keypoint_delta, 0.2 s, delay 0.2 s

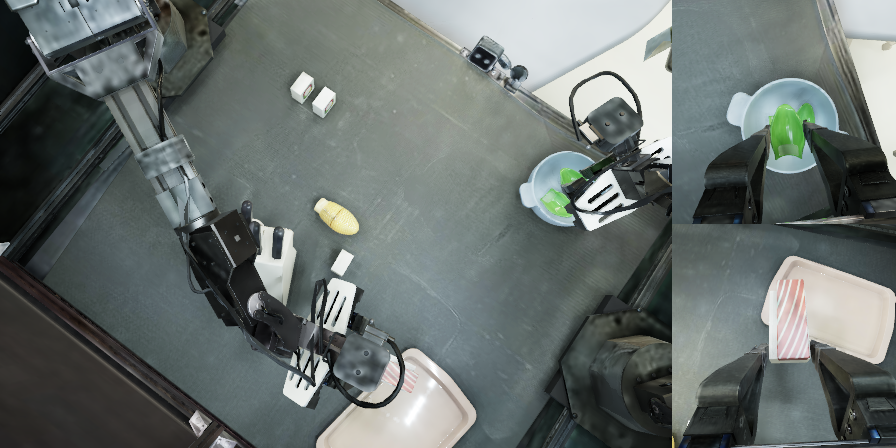R 44 643 -85, 65 69 -33, -41 -6 -91, 36. L 355 664 164, -15 93 34, 81 -8 58, 30. Camera 763, 0 99 15, 100 0 0

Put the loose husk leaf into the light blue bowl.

R500496500496499488505499508 L503504501494500494509498506
